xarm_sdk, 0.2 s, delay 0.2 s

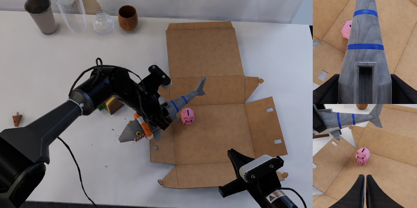R 199 -187 180, 79 43 -43, 48 -88 1, 1. L 313 -6 148, 5 -51 -86, -79 -55 28, 54. Camera -3 3 857, 44 1 -90, 5 -100 2
right.set_servo_cartesian([199.4, -187.4, 179.7, 179.3, -64.7, 29.4])
right.set_gripper_position(11)
left.set_servo_cartesian([313.5, -6.0, 148.1, 161.9, -25.3, -47.0])
left.set_gripper_position(459)

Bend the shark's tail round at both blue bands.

right.set_servo_cartesian([196.4, -187.4, 174.9, 180.7, -64.1, 28.2])
right.set_gripper_position(10)
left.set_servo_cartesian([323.3, -25.2, 143.5, 171.0, -30.7, -70.1])
left.set_gripper_position(320)
